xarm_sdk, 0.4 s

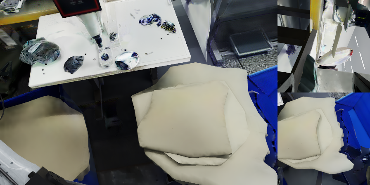R 278 -270 322, 48 2 -88, 2 -100 -1, 98. L 399 667 41, 100 4 -7, 7 15 99, 70. Camera 58 -3 568, 45 18 -88, 20 -98 -10
right.set_servo_cartesian([278.1, -270.4, 321.8, -179.6, -28.6, 1.2])
right.set_gripper_position(850)
left.set_servo_cartesian([399.1, 667.2, 41.1, 94.3, 8.6, 93.0])
left.set_gripper_position(608)

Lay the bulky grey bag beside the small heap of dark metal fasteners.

right.set_servo_cartesian([278.1, -270.4, 321.9, -179.6, -28.6, 1.2])
left.set_servo_cartesian([398.6, 663.7, 10.8, 92.7, 11.4, 93.7])
left.set_gripper_position(655)
